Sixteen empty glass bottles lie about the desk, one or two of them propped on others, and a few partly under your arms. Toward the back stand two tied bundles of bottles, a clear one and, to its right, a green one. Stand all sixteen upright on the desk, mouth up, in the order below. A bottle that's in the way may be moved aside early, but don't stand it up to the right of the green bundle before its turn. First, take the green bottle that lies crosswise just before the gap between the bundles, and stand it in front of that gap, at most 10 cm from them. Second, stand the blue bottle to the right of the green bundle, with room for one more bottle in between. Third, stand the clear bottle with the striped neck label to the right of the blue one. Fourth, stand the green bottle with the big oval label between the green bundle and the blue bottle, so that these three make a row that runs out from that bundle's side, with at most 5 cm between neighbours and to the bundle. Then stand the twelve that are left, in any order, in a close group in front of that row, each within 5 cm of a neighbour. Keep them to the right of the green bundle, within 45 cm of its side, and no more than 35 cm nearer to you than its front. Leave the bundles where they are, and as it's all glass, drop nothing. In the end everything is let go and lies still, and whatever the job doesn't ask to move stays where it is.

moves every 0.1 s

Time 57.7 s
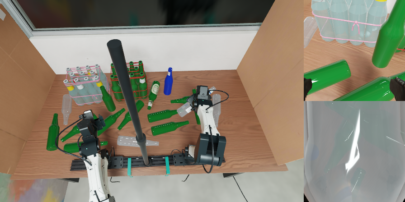C557 R565711382510580559564540435062 L409700349472537589595500530090

R497487542513487485490
R496487542513487485490
R495486543514488484490
R494486543514488484490
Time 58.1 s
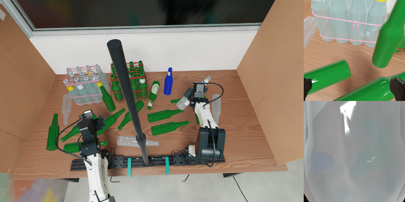C557 R563708396511568573578539451062 L409700349472537589595500530090

R494486543514488483490
R494487543514488483490
R494487543514488483490
R493489543514487482490
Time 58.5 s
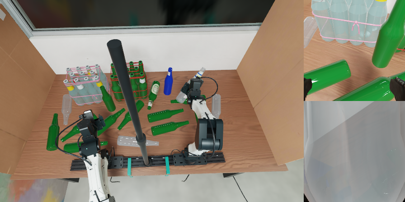C557 R561705410510553584589533469062 L409700349472537589595500530090

R493490543515487482490
R492494543515487481490
R491497542515487481490
R489503540514486481490
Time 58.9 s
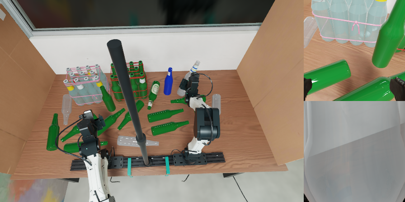C557 R561705424508535593597520484062 L409700349472537589595500530090

R489506539514486481490
R486512536514486482490
R484517534513486483490
R483526525510489486490
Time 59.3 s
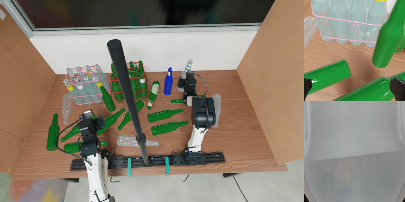C557 R559711436501520598600505498062 L409700349472537589595500530090

R484529518507491490490
R487521510505493494490
R491516506503496496490
R494511504504497498490
